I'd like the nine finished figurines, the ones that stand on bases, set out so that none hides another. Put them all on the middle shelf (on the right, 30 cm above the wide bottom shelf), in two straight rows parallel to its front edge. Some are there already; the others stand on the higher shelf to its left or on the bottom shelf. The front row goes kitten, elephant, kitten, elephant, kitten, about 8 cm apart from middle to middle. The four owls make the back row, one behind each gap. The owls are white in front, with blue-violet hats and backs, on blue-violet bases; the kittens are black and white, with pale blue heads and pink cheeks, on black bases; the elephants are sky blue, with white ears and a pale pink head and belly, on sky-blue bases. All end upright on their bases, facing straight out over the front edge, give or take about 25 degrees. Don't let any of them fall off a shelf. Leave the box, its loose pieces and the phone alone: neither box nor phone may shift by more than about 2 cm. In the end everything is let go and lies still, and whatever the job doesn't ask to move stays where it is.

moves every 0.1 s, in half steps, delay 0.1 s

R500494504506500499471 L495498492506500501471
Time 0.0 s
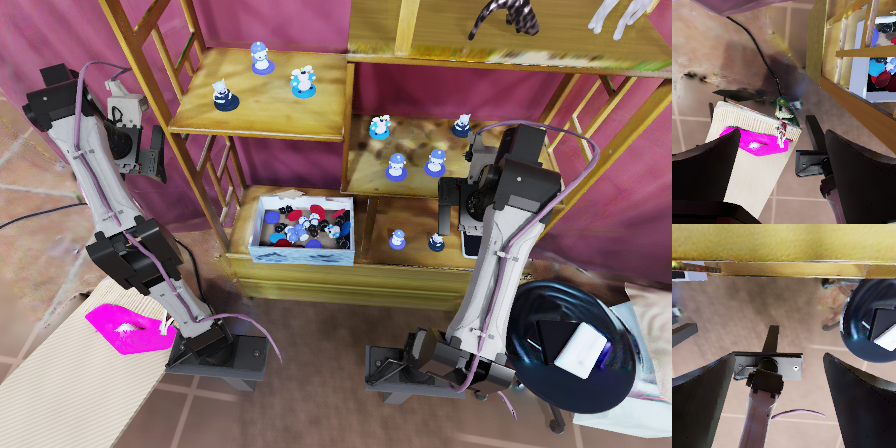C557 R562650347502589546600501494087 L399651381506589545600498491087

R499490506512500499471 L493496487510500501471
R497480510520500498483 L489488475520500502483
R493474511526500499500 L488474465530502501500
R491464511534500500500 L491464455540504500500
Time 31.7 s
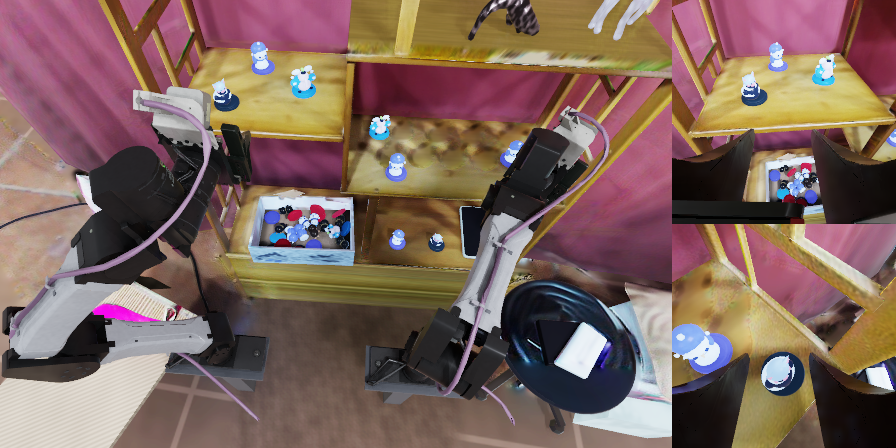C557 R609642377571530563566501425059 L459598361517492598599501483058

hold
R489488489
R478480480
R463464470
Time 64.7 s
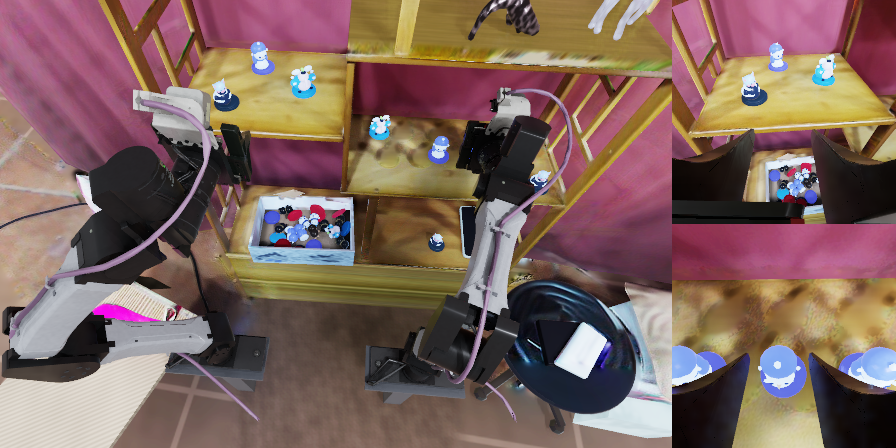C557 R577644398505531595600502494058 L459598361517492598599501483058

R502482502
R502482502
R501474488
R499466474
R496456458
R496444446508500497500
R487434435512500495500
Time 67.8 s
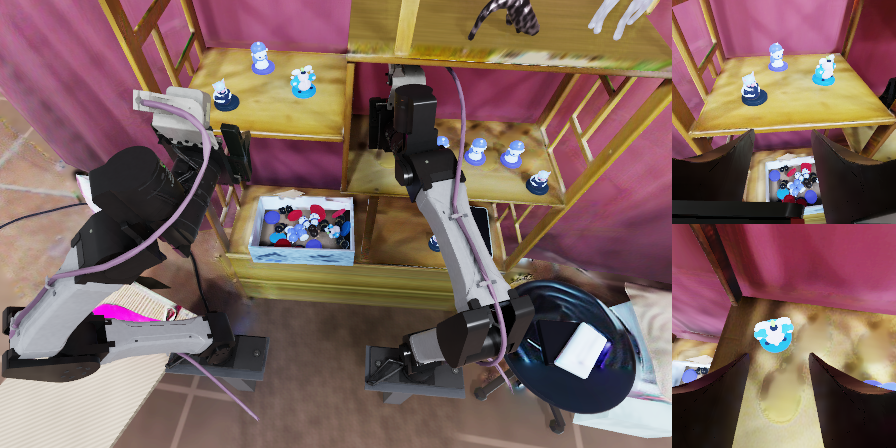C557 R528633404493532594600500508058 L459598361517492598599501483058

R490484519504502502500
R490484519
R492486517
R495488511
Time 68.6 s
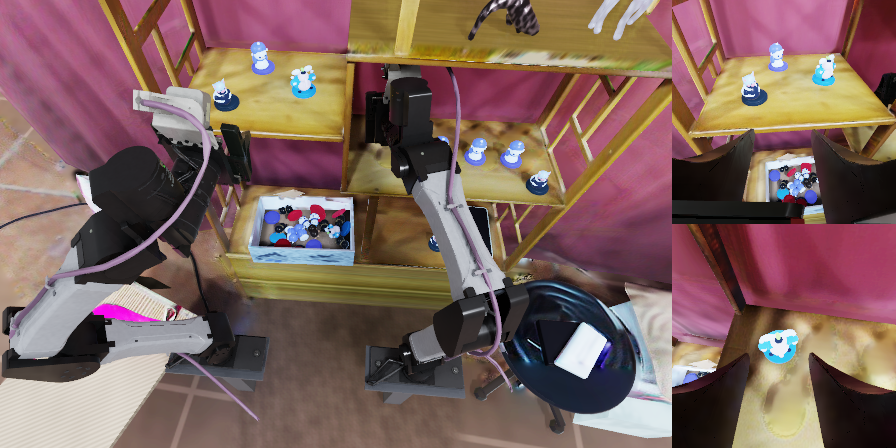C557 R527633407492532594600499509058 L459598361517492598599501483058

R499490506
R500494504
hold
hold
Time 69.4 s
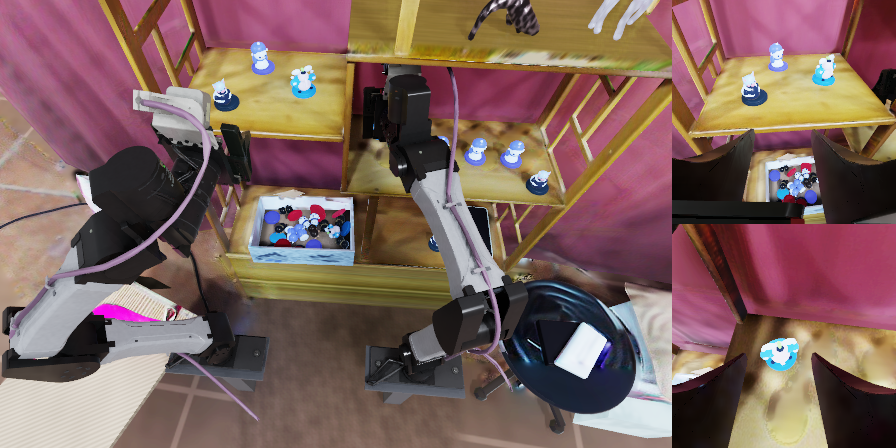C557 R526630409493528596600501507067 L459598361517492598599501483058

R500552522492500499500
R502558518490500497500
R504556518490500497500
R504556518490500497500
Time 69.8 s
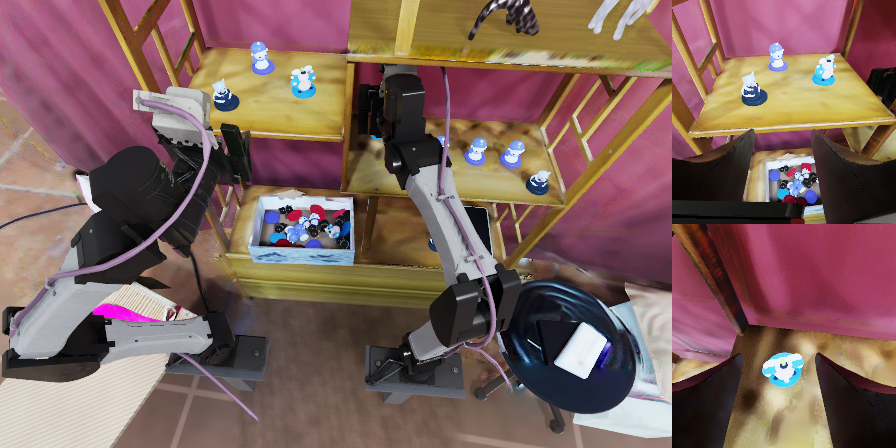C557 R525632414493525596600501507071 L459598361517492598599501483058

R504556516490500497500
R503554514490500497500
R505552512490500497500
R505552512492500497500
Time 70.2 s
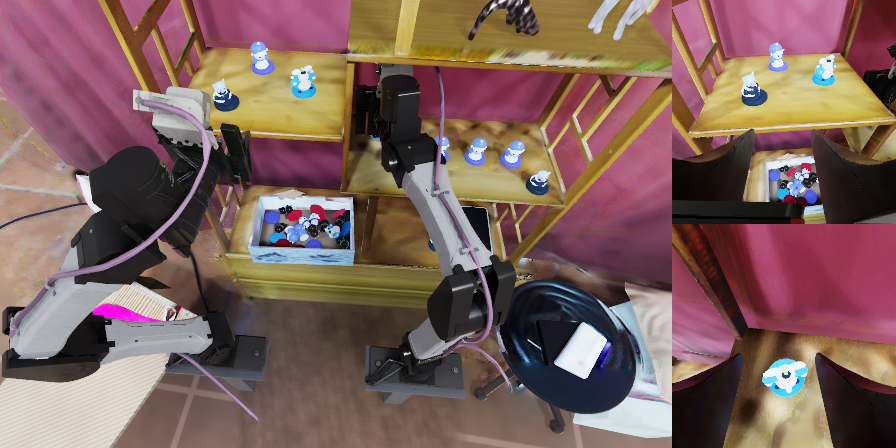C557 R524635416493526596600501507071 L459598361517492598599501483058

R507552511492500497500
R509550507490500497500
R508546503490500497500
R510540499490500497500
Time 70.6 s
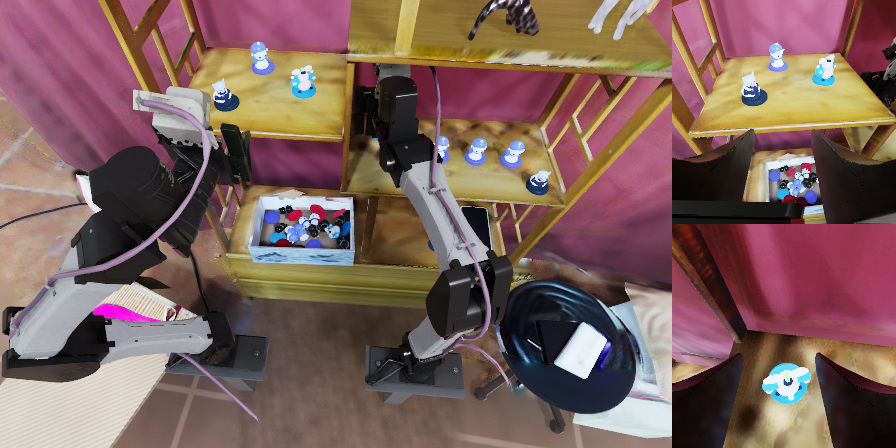C557 R524637418493526596600501507071 L459598361517492598599501483058

R510538499492500497500
R510538499492500497500
R510538499492500497500
R510530499492500497500
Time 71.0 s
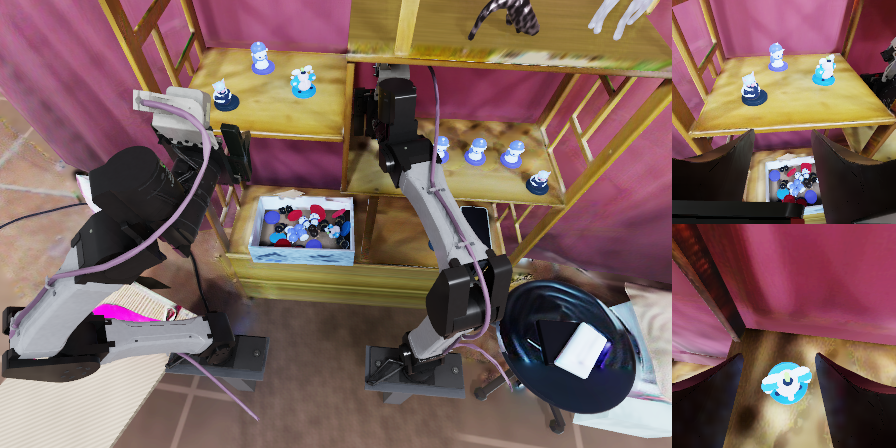C557 R524639418493527596600501507071 L459598361517492598599501483058

R506516499
R502510498
R500510498
R500508498
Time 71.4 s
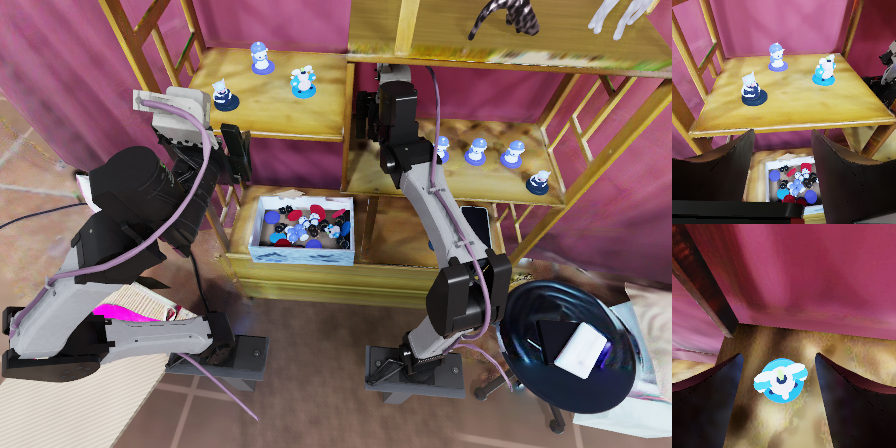C557 R525641418494529596600501506071 L459598361517492598599501483058

hold
hold
hold
hold
R500500500500500500460
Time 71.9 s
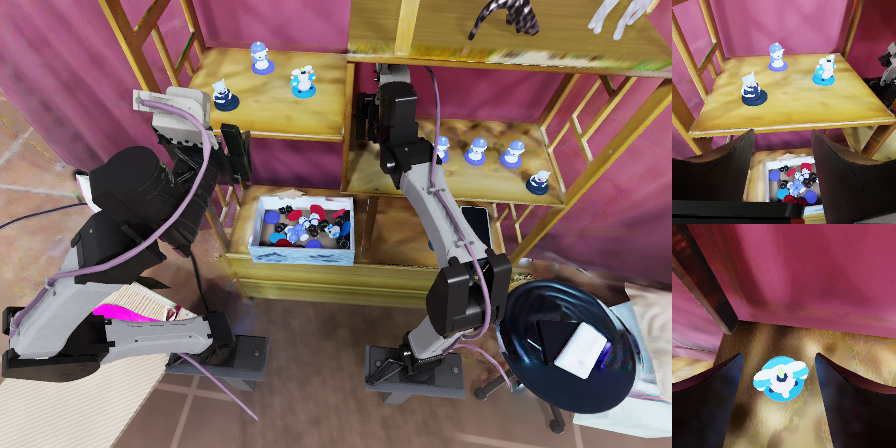C557 R525642418494530595600500506071 L459598361517492598599501483058

R500500500500500500460
R500500500500500500460
R500500500500500500468
R500498500500500500468
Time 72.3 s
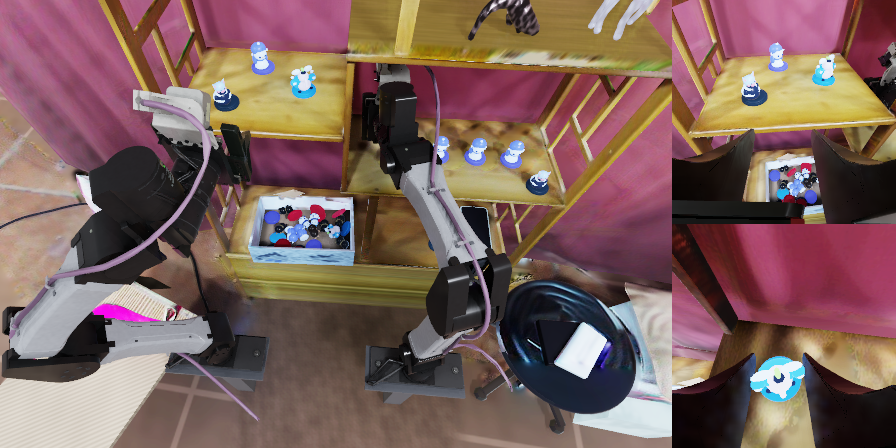C557 R525642418494530595600500506046 L459598361517492598599501483058

R500500500500500500468
R500490500
R500482500
R500474500
R498466502
R499466506
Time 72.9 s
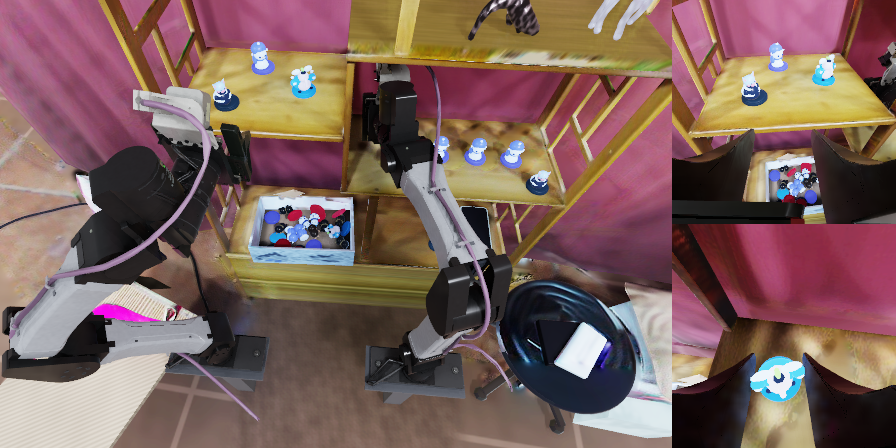C557 R525642417494532595600500506046 L459598361517492598599501483058

R499466506506500503490
R498466504508500503490
R498466504508500503490
R498468504508500503490
R498468504508500503490
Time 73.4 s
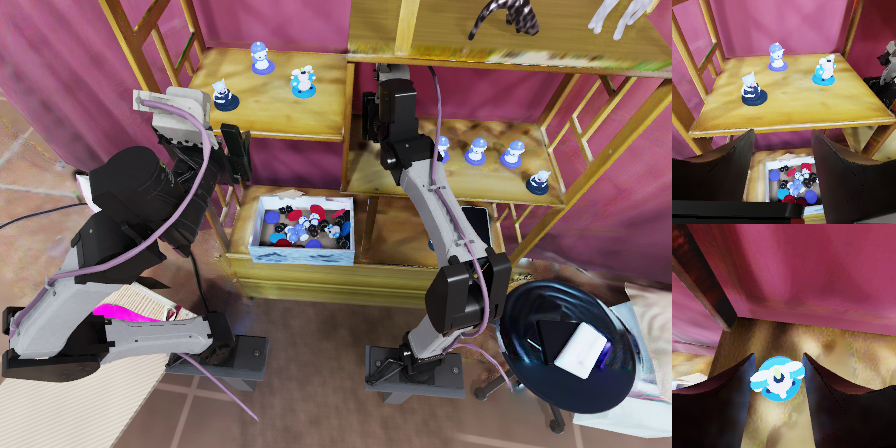C557 R525642417494533594600500507046 L459598361517492598599501483058

R498470504508500501490
R500476502506500501490
R500486502
R500492500
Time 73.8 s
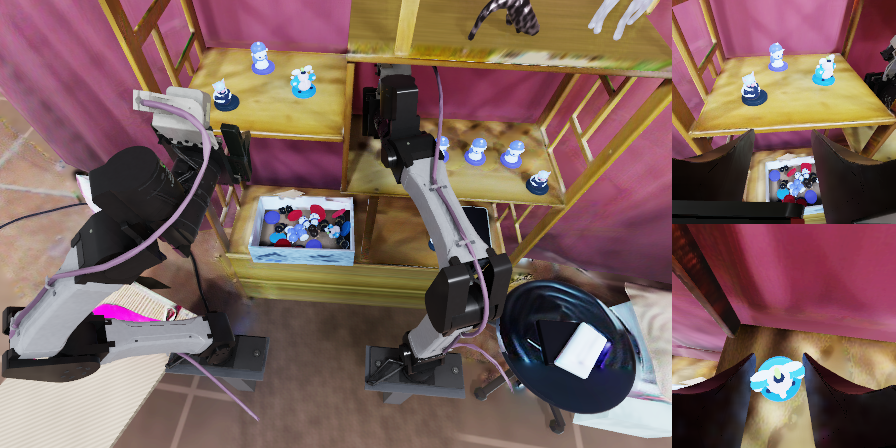C557 R525638418494531595600500507046 L459598361517492598599501483058

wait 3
R505492485500504500490
R509486471
R516482444500510500490
R526474421500514502490
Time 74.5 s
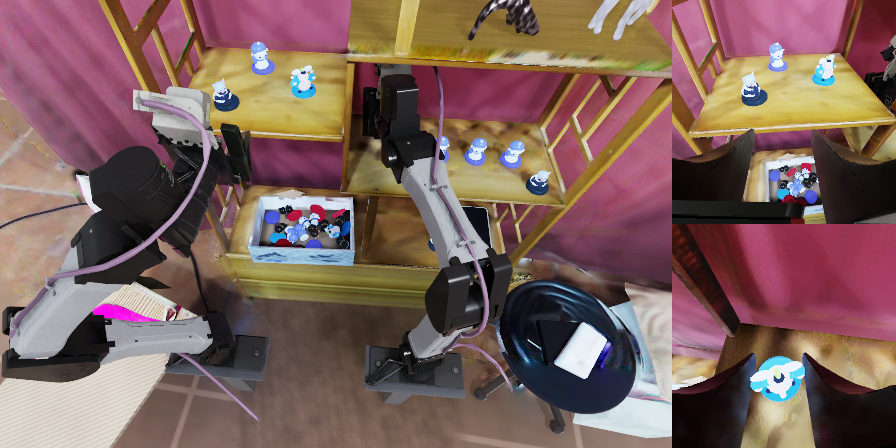C557 R525639417494532595600500506046 L459598361517492598599501483058

R538470404502518502490
R540484399500520502490
R535504408496518500490
R541518415494518501490
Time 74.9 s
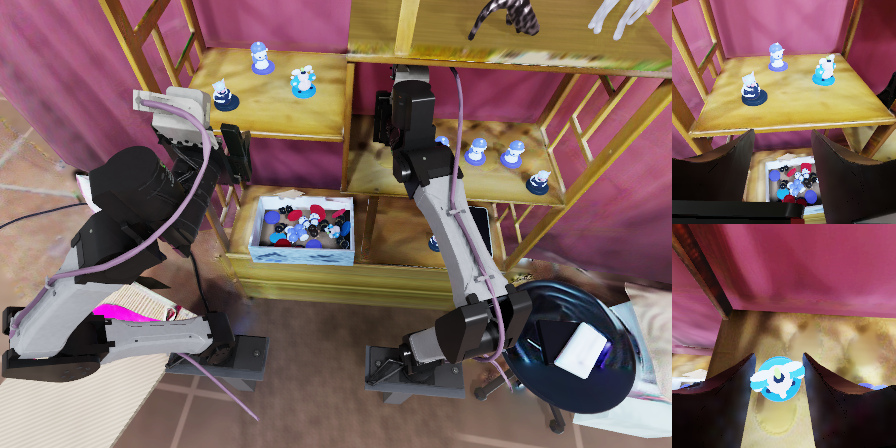C557 R531631404501529596600500499046 L459598361517492598599501483058

R548522421494520501490
R556522420494520501490
R542518441496516500490
R553520450496518500490
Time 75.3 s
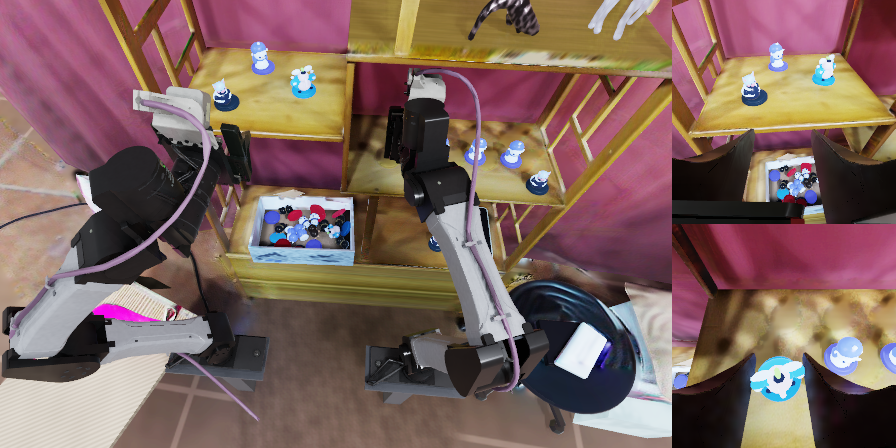C557 R537630392507529595600500492046 L459598361517492598599501483058

R565528453494518501490
R579536448492520499490
R581530451494516501490
R580528457494512501490
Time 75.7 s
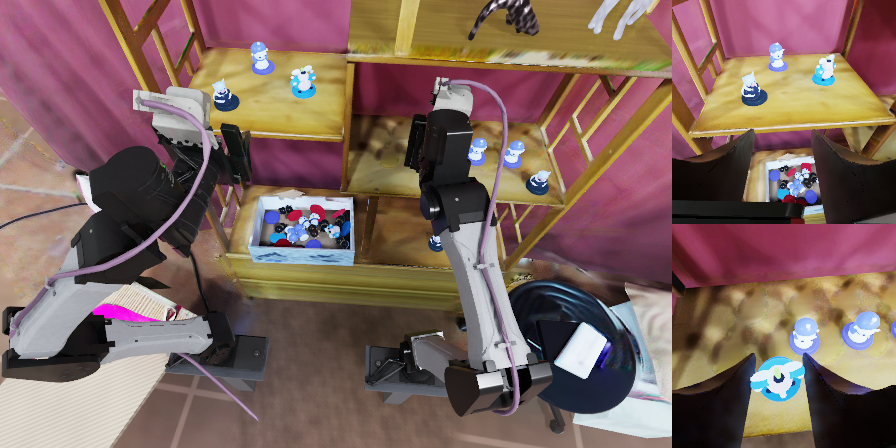C557 R549630386518529594598501481046 L459598361517492598599501483058

R579532466494510499490
R544536477492502499490
R541538486492500499490
R551536489492500501490
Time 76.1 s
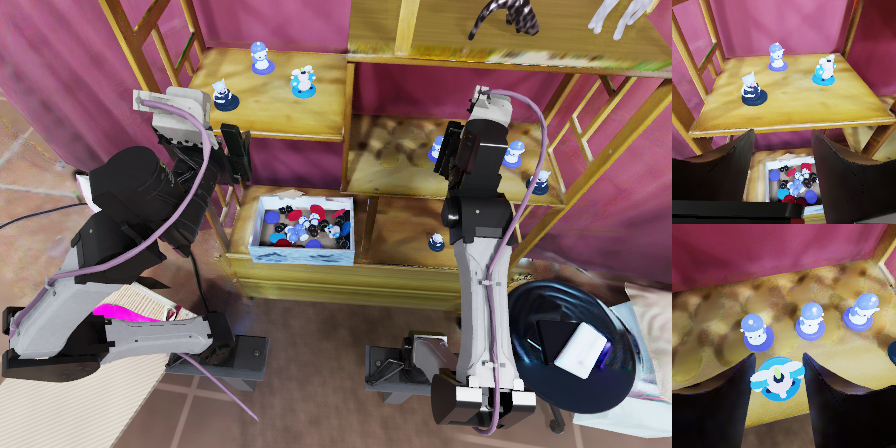C557 R563630381526528592596501472046 L459598361517492598599501483058

R571536487494504501490
R568536493496502500490
R558542500494500501490
R547546503492498501490
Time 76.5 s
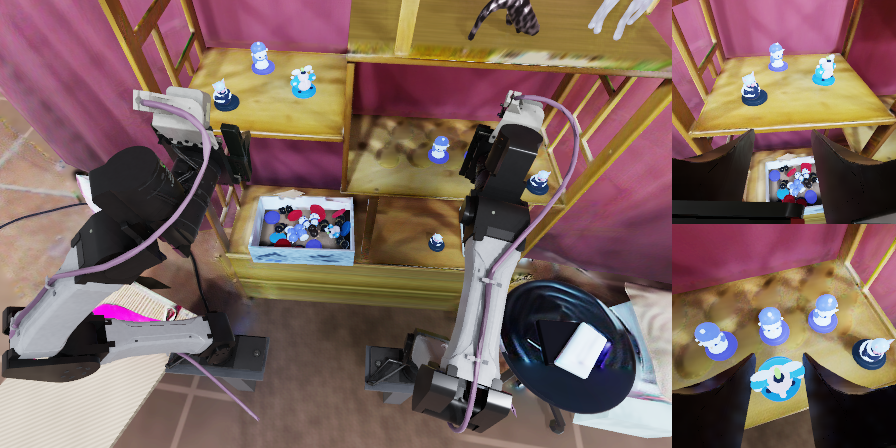C557 R575630380533527591594502466046 L459598361517492598599501483058

R525546505490494503490
R519548506490494503490
R517546504492496503490
R519548504492498503490
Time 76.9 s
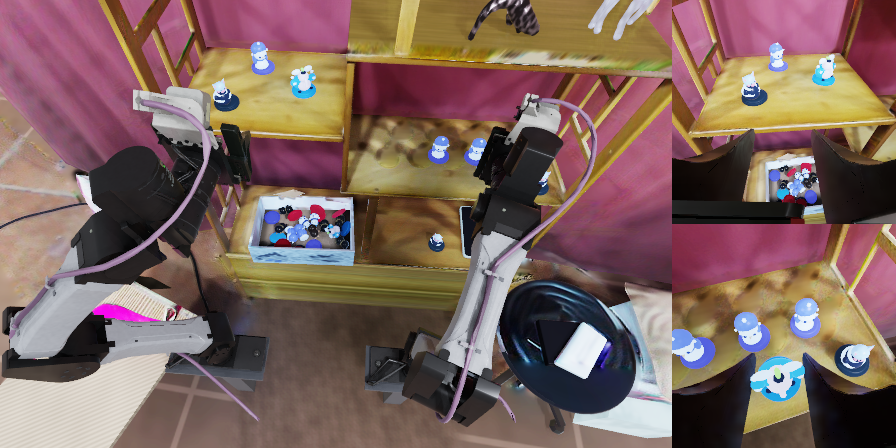C557 R584632380534526590593501465046 L459598361517492598599501483058

R516550502492500503490
R510548503492498503490
R506548501492498505490
R504550502492498505490
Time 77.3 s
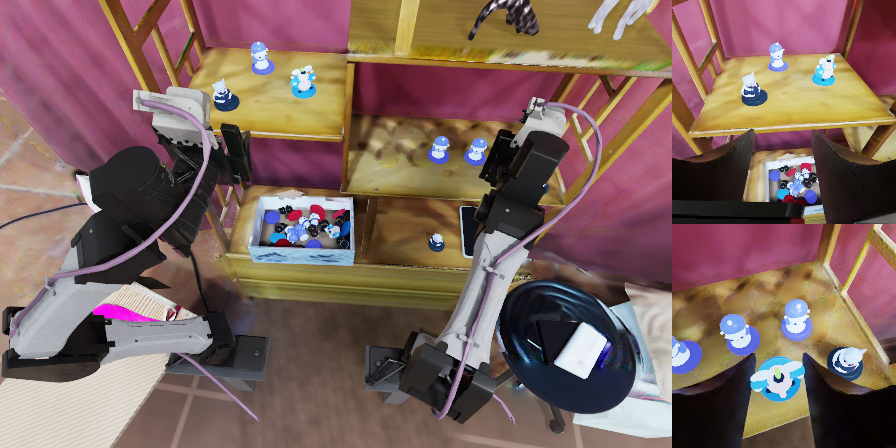C557 R587634380535526590593501464046 L459598361517492598599501483058

R504552502492498505490
R504554500492500505490
R502550498492500503490
R500544498492500503490
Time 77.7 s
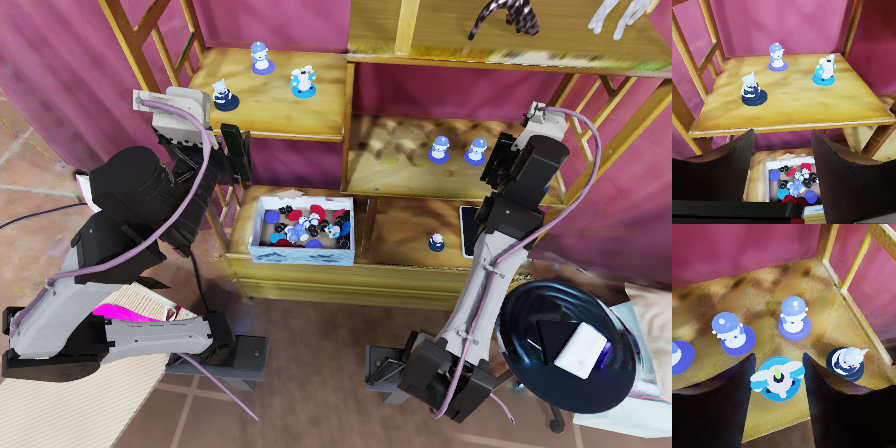C557 R588637381535526590593501464046 L459598361517492598599501483058

R498536496492500503490
R498532496492500503490
R498532496494500503490
R498532496494500503490
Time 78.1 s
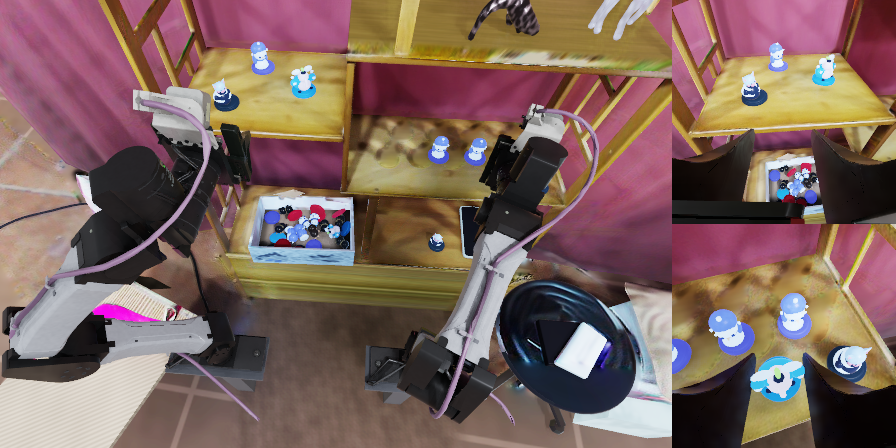C557 R588638381534527590593501464046 L459598361517492598599501483058

R498526496494500503490
R498510496
R498502496
R498502496
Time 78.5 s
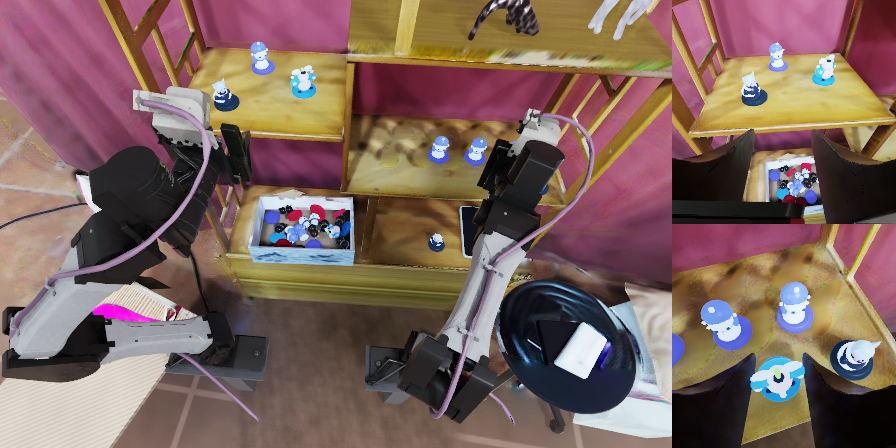C557 R588641381534529589593501464046 L459598361517492598599501483058

R498502496
hold
hold
hold
hold
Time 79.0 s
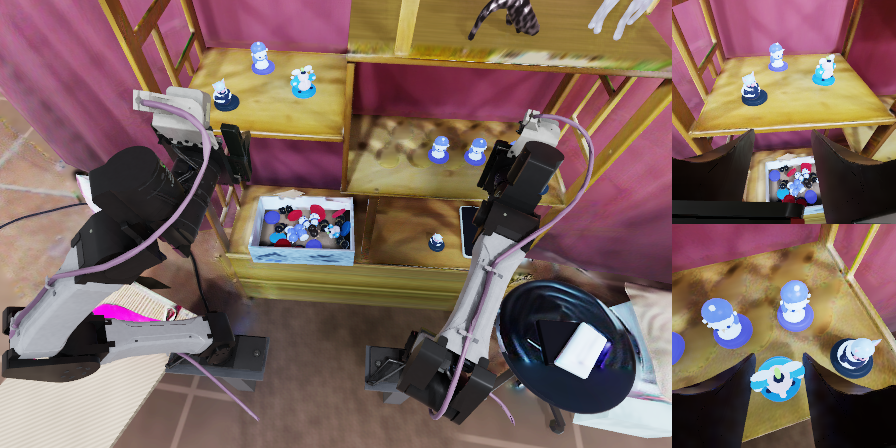C557 R588641381534529589593501464046 L459598361517492598599501483058

hold
R500500500500500500526
R500500500500500500526
R500500500500500500522
hold
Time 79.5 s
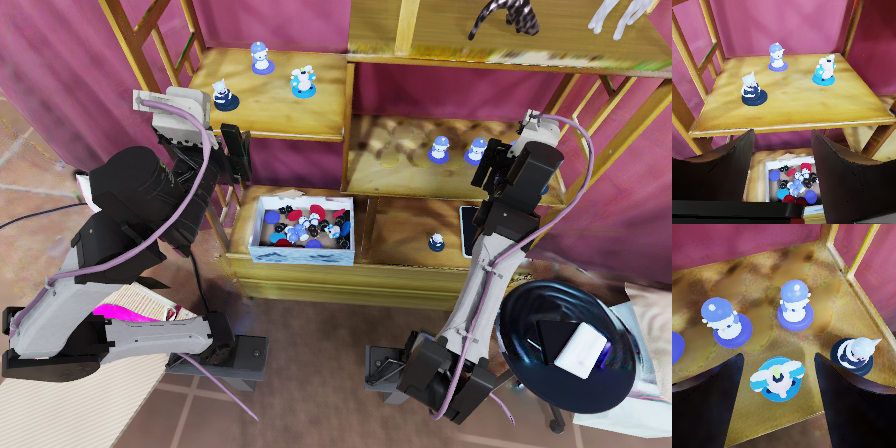C557 R588641380534530589593501464070 L459598361517492598599501483058

hold
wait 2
R495494488 L497500508498494500500
R491486475 L496498517496488500500
R489476467 L495496529492480501500
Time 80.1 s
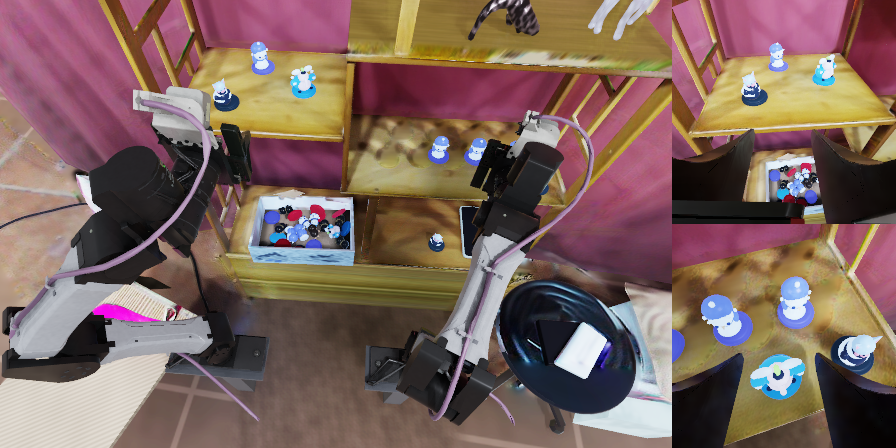C557 R587642379534531589593501464071 L459598361516492598599501484058

R488466465 L492492539490472499500
R486458461506498497500 L487488548488466497500
R485452457508496497500 L481486550485460495500
R488442443510492495500 L479482552487456491500
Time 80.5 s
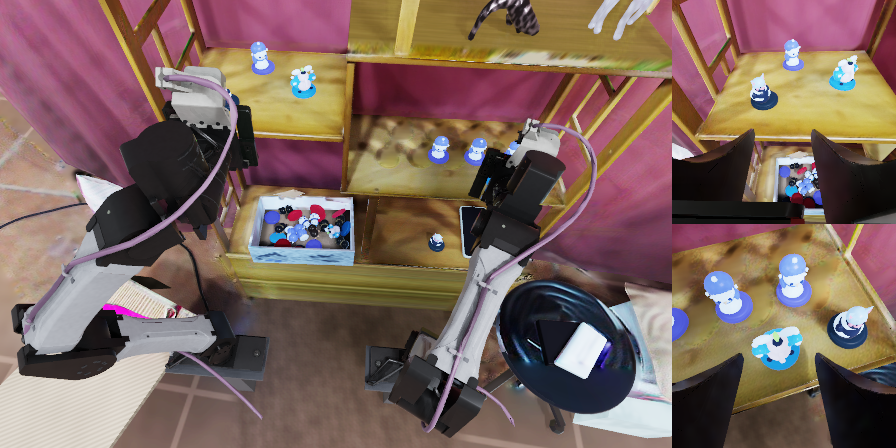C557 R585642373534534588593502463071 L459598367504498600600504496058

R487434433513488493500 L478480555489454487500
R502434438515484492500 L473482553491452487500
R511440449515480492500 L473480551492452485500
R528448463513474493500 L479484546494458485500
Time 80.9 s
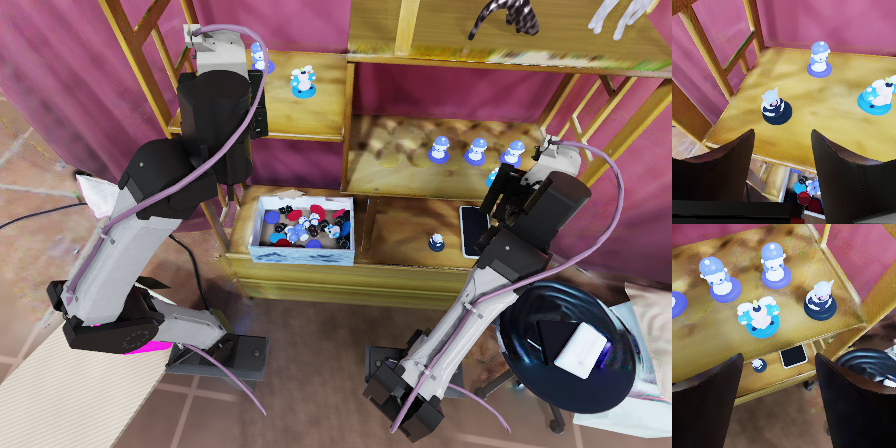C557 R588637360536531588592503462071 L457597378478510597597509521058

R533456472511470493500 L477478535500464482500
R521456488511470491500 L480478520506474481500
R518466498509470493500 L485482510508484485500
R518468498507474493500 L488488501507490489500
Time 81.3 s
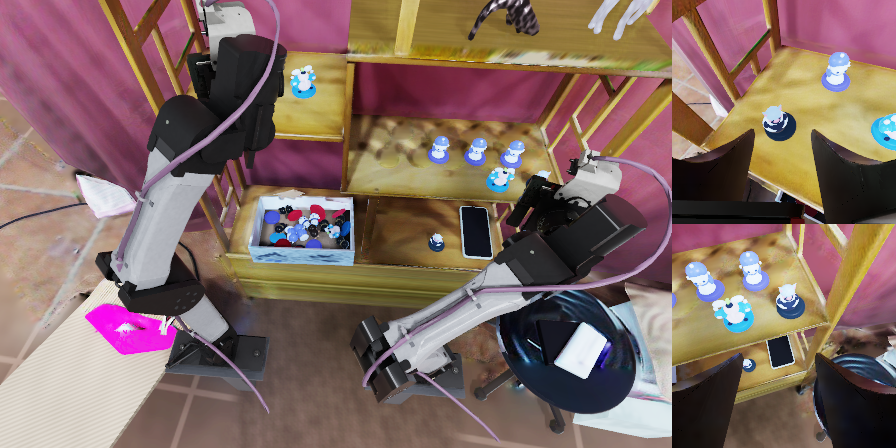C557 R595633353531527591594503467071 L456596384464516592593506536058

R522466496507480493500 L488492497503492494500
R518464498507482491500 L490494499504494498500
R514466499507484491500 L494496503504494498500
R514470499507488493500 L494500501
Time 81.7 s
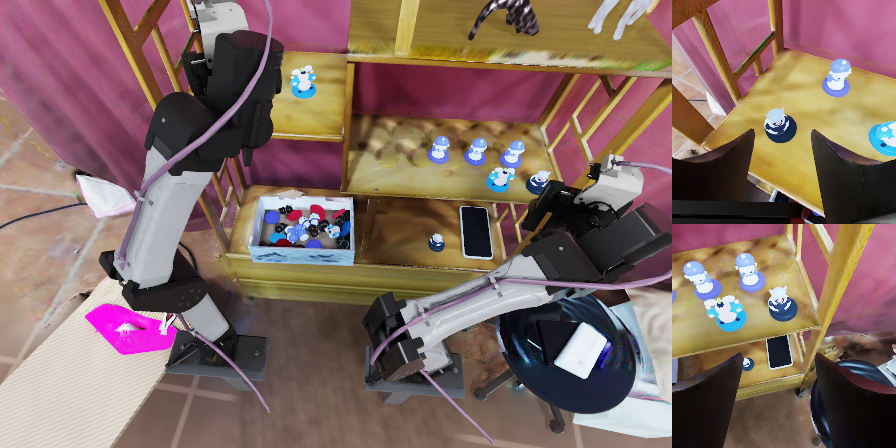C557 R600632351526526593596505472071 L455595384463515592593503537058

R514474499505490493500 L492500499
R514474499505490493500 L494500499
R516474498505492493500
R516476498506492495500
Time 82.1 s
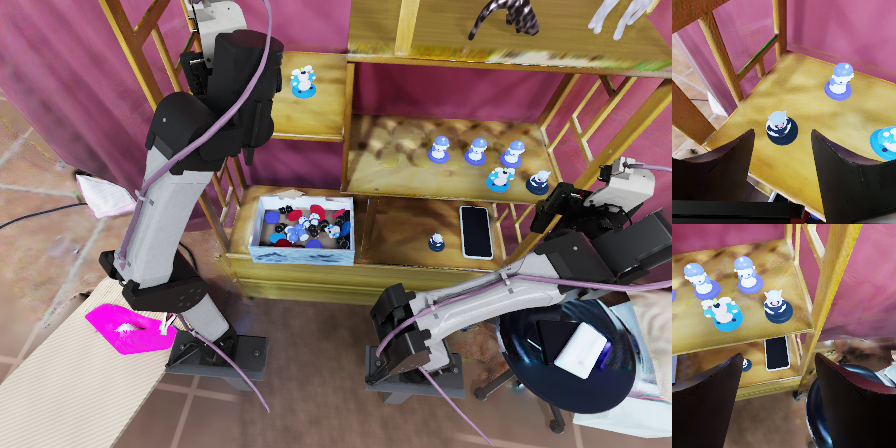C557 R602631350522524594597504476071 L454595384461514591592501539058

R510478499504494496500
R504478502504494496500
R502478502504496496500
R502478502504496496500
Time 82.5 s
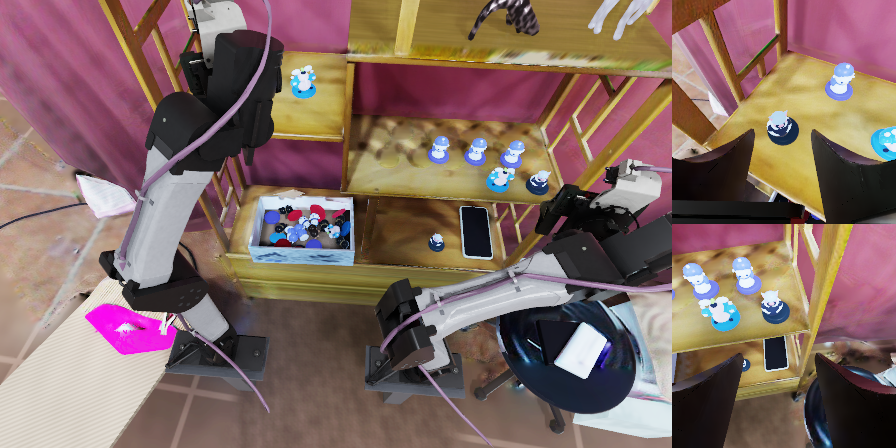C557 R603631350521524595597504478071 L454595384461514591592502539058

R504480502
R504480502
R504484502
R502492502
